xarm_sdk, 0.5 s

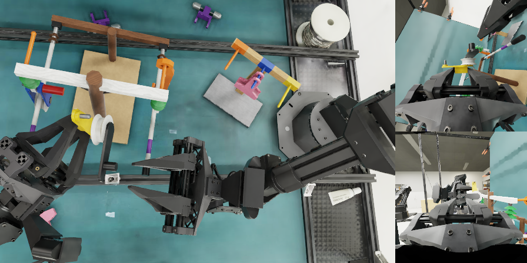R -124 -40 240, 13 88 46, 99 -13 -3, 28. L -56 50 258, 75 -66 11, -9 -26 -96, 35. Camera -171 -3 758, 22 -22 -95, -3 -97 22
right.set_servo_cartesian([-124.3, -39.6, 239.6, -3.4, -62.3, -94.8])
right.set_gripper_position(299)
left.set_servo_cartesian([-56.4, 50.1, 257.6, -83.3, -14.7, -133.0])
left.set_gripper_position(376)

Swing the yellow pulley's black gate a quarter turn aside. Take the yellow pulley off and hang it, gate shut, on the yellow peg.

right.set_servo_cartesian([-118.8, -30.4, 240.1, -3.0, -62.4, -95.8])
right.set_gripper_position(313)
left.set_servo_cartesian([-58.6, 51.7, 260.7, -83.2, -15.4, -133.5])
left.set_gripper_position(253)
